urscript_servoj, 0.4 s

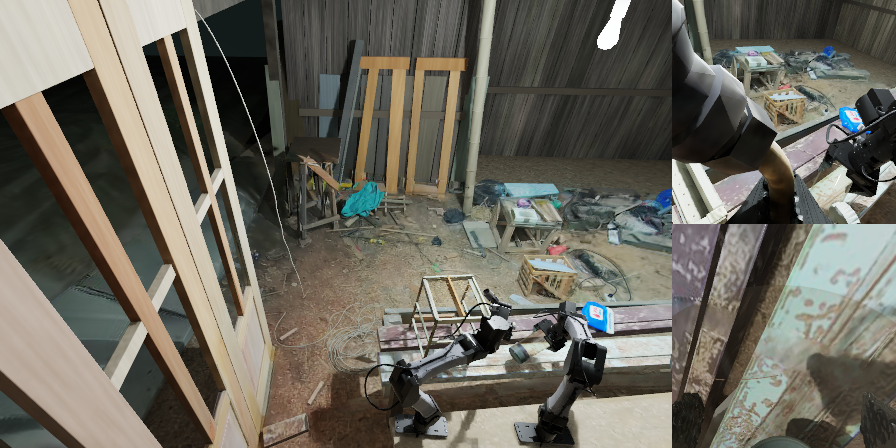R joints -21 94 73 -52 -13 39, 347 -320 121, 34 10 -93, -79 -51 -34, 79. L joints -66 59 70 -21 -32 -13, 217 -33 417, 82 -55 -14, -54 -83 14, 10. Camera -672 513 1453, 80 6 -59, 7 -100 0
servoj([-0.3583, 1.6321, 1.2710, -0.9097, -0.2204, 0.6794]) # right
rq_move(41) # right
servoj([-1.1480, 1.0269, 1.2296, -0.3601, -0.5565, -0.2331]) # left
rq_move(227) # left

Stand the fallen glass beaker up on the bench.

servoj([-0.3045, 1.3588, 1.0214, -0.5431, -0.2799, 0.4488]) # right
rq_move(153) # right
rq_move(255) # left
